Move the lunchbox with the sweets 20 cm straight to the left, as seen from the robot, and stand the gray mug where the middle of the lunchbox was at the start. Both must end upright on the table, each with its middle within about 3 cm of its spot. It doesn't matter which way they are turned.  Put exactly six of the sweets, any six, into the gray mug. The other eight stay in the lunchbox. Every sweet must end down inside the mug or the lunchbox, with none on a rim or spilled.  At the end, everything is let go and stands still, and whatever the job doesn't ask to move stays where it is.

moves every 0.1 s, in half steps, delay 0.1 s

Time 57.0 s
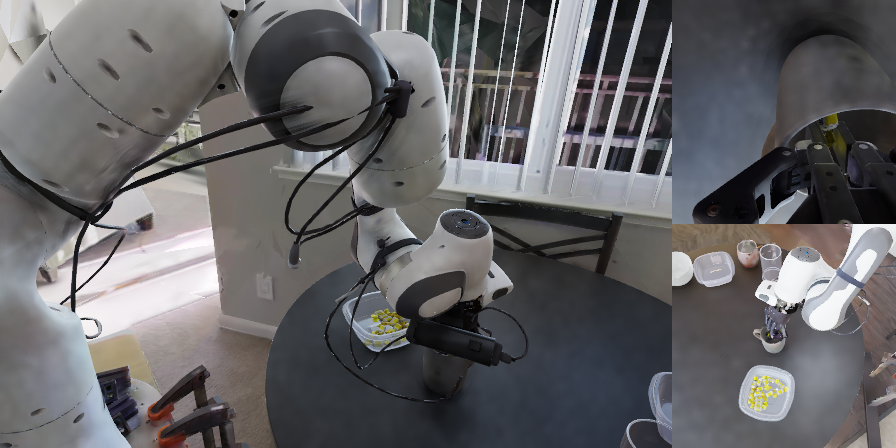C526 R560652420514594532410499543013e493511350

R495464493499500498511
R491428482498500501511
R484394474
R459392492491498505500
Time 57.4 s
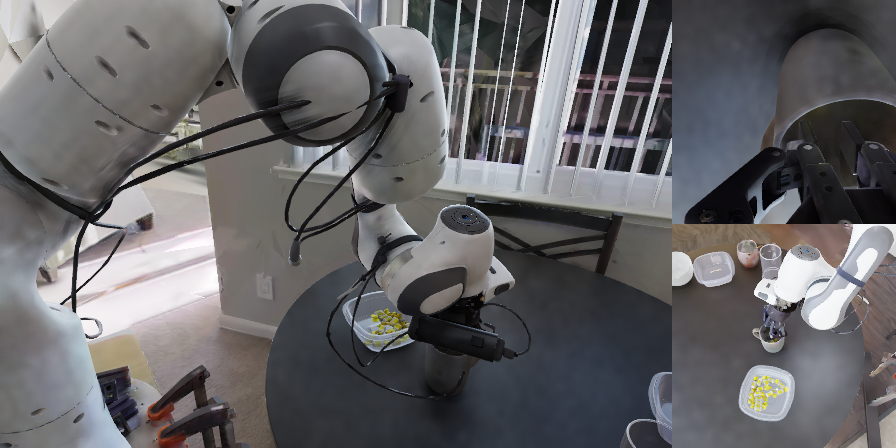C526 R562649421516593532410500543025e491509351

R435402510482496509500
R421426524479496512500
R413454542477498513500
R416476549475498512500
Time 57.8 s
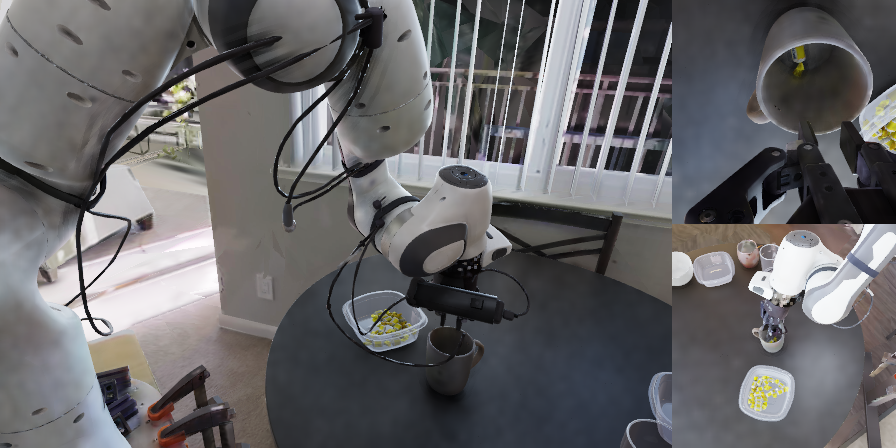C526 R558637425513595528408500540025e485500353

R422492547475500512500
R429498550475500512500
R437498554475500512500
R446498555474500510500
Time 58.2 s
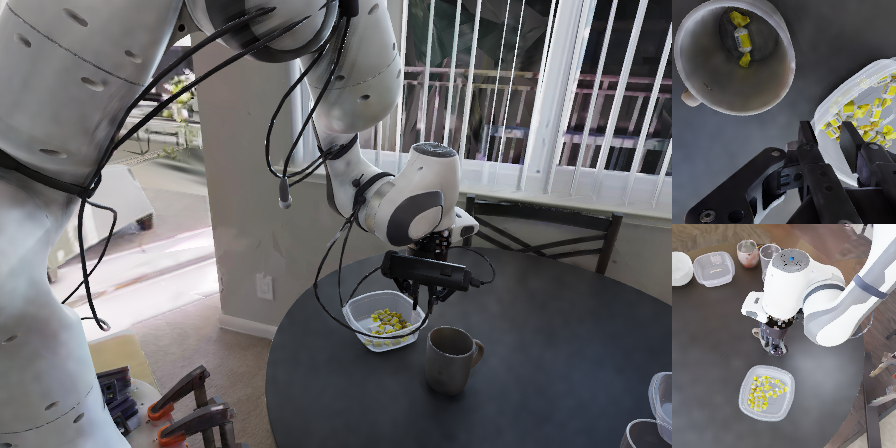C526 R546636435507598518407500536025e479497363

R447498559476500509500
R448502560476500509500
R452508559476500509500
R468510540482502509500
